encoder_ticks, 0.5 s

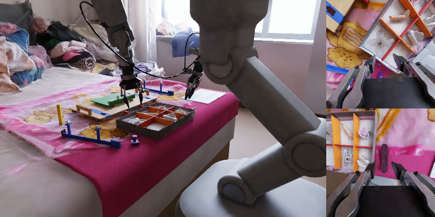R joints -155 -44 60 129 121 16 39, 246 -127 76, 22 22 -95, 18 -97 -18, 45. L joints -48 -49 127 -115 -111 27 -9, 300 202 107, -7 -13 -99, -67 -72 14, 49. Camera -461 948 466, 59 -73 -33, -78 -63 0
290,1550,2734,3515,3423,2230,2497,45,1506,1489,3492,740,789,2351,1944,49

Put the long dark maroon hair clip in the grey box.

241,1477,2713,3447,3438,2293,2459,46,1506,1489,3492,740,789,2351,1944,50
